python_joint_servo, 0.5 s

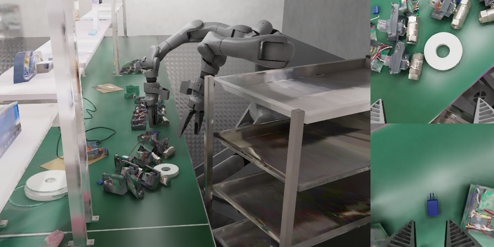R joints 19 -56 -128 -86 -12 38 56, 495 -312 50, 0 0 -100, 37 93 0, 41. L joints -58 81 138 -142 -139 70 56, 363 258 209, 30 2 -96, -64 -74 -21, 119. Camera 528 1787 815, -9 -93 -34, -99 10 0
right.servo_j([0.329, -0.981, -2.235, -1.499, -0.209, 0.660, 0.979])
right.gripper.move(0.041)
left.servo_j([-1.011, 1.420, 2.407, -2.479, -2.431, 1.220, 0.969])
left.gripper.move(0.119)

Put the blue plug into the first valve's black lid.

right.servo_j([0.325, -0.988, -2.243, -1.538, -0.248, 0.652, 0.959])
right.gripper.move(0.040)
